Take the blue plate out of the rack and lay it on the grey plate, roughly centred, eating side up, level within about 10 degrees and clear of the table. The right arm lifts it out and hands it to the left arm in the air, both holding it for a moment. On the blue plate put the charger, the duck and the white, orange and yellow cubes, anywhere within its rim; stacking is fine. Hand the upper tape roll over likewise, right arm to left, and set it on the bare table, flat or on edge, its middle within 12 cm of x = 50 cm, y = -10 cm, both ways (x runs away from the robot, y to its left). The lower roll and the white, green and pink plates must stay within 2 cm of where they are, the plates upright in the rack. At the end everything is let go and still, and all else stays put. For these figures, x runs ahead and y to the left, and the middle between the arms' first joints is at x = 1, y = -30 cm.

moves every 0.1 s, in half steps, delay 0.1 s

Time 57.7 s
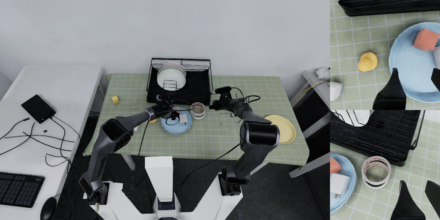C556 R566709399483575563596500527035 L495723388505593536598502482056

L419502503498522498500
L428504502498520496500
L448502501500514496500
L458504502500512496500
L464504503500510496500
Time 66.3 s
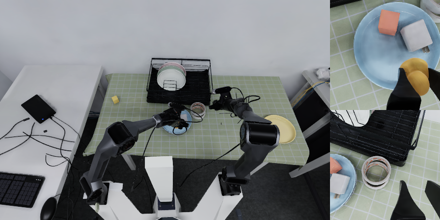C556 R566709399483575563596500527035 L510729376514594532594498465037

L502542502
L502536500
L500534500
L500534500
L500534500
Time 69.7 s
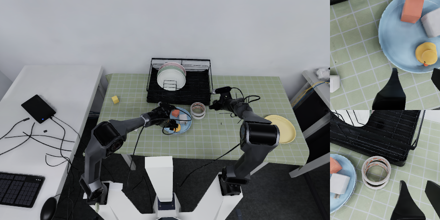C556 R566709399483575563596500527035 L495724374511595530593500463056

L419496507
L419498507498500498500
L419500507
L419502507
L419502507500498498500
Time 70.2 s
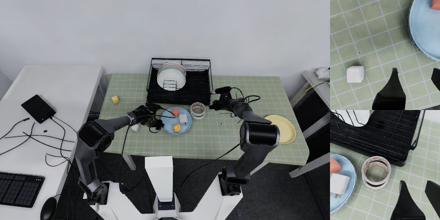C556 R566709399483575563596500527035 L477725374511596527593500463056

L417502507
L417502507
L419504507502498498500
L429506508
L447504507
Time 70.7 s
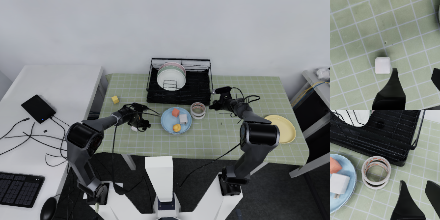C556 R566709399483575563596500527035 L459727375510596526593500464056

L457506506502498498500
L463506507
L467506507
L473506508
L479504506502496498500
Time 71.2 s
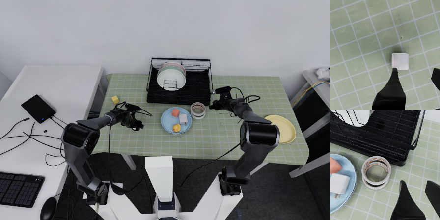C556 R566709399483575563596500527035 L450729376510596526593500464056

L488506505
L492512505
L494516505
L491520507
L494518505
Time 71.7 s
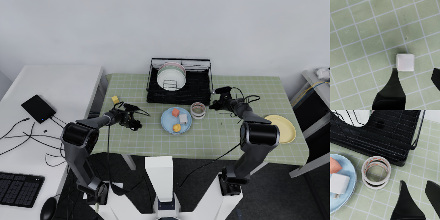C556 R566709399483575563596500527035 L449731377510596527593500464056

L494512503
L496508502
L496506500
L496506500
L496506500
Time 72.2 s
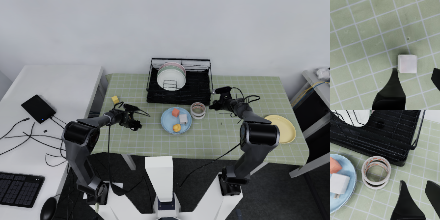C556 R566709399483575563596500527035 L448732377510596527593500464056

L498504500
hold
hold
hold
L502512504
L501522508
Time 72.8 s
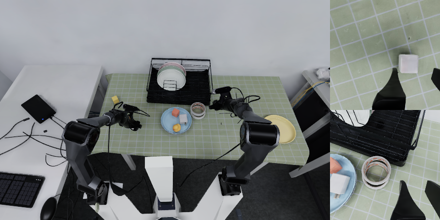C556 R566709399483575563596500527035 L448733377511596527594499465056

L503530510
L503528510
L505522510
L505518510
L503510508
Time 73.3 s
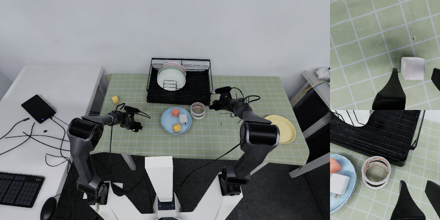C556 R566709399483575563596500527035 L448738378510596526594499465056

L505508508
L505508510
L505512510
L505510510
L505502510
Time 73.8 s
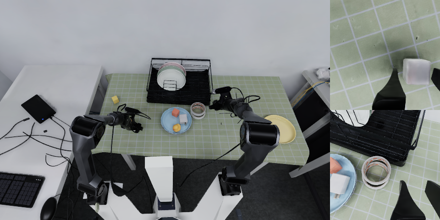C556 R566709399483575563596500527035 L448742378510596526594499466056

L505498510
L505494510
L505494508
L505494508
L505494508
L503496506
L502496504
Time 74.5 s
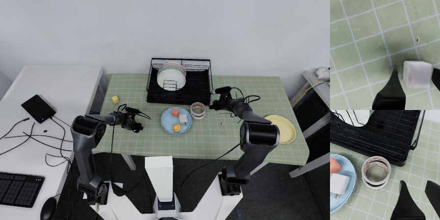C556 R566709399483575563596500527035 L449742379510596526594499466056

hold
hold
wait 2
L500500500502500500460
L500500500502500500460
L500500500500498500460
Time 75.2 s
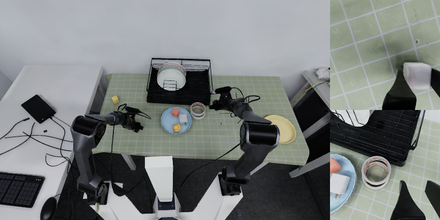C556 R566709399483575563596500527035 L449742380511596527594499465032

L498500498500500502470
L498500498500500502470
L500500498500500502470
L504478496
L508456497498500500490
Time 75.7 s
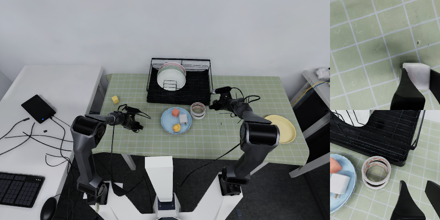C556 R566709399483575563596500527035 L449742380510596528594500466032

L510436499
L512428501
L508450501
L504474498
L500490496
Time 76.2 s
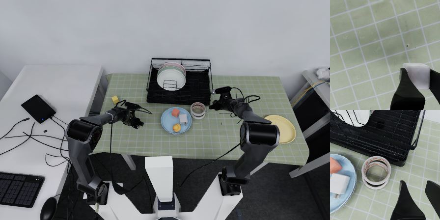C556 R566709399483575563596500527035 L450732380510596527594500466032

L500494498
L502492498
L502494498
L502494500
L500496502
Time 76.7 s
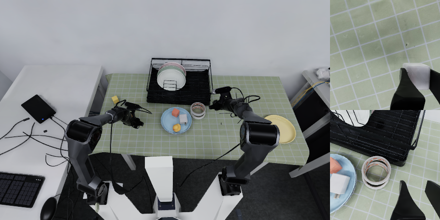C556 R566709399483575563596500527035 L451731380510596527594500466032

hold
hold
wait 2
L512498501500510500490
L526496502500518502490
L544494504500532502490
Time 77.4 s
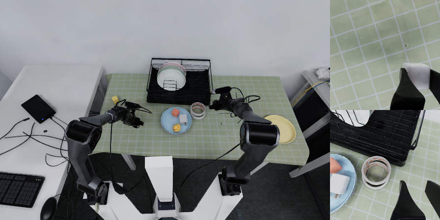C556 R566709399483575563596500527035 L452730381510596527593501462032

L558496503498540502490
L562500501496546502490
L564502498496548502490
L564502498496548502490
L564502498496548502490
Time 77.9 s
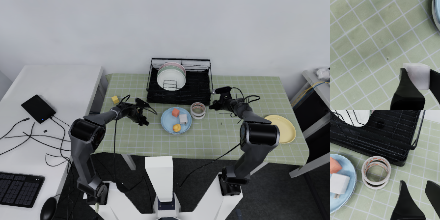C556 R566709399483575563596500527035 L464727382517596523577502436032

L564504498496548502490
L562504497496548500490
L563504495496548500490
L563504495496548500490
L563504495496548502490
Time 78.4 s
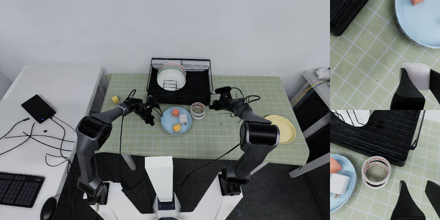C556 R566709399483575563596500527035 L475726383523596517554502416032

L563506495494548501490
L563506495494548501490
L561508493496548500490
L561510493496548500490
L561512493496548500490
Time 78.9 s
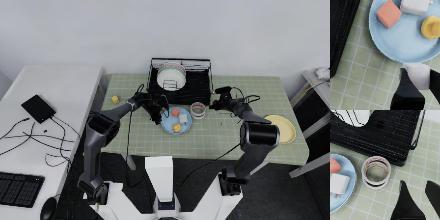C556 R566709399483575563596500527035 L488724385527596508519502402032

L559520493496548500490
L557528491496548502490
L539528489496532502490
L523538488494518499490
L511542491494508499490
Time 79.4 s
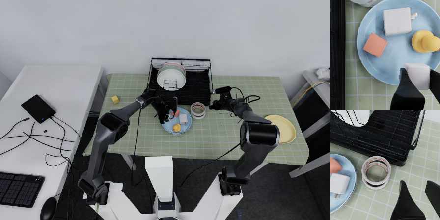C556 R566709399483575563596500527035 L497727385528596500492503400032

L508544495494506499490
L508540495496504500490
L508530497
L508526499
L508528499
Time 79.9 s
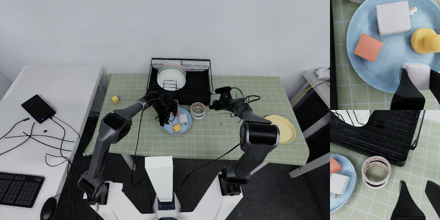C556 R566709399483575563596500527035 L498732384527596498489501401032

L506532497
L505534494
L505532492
L505526494
L505520494
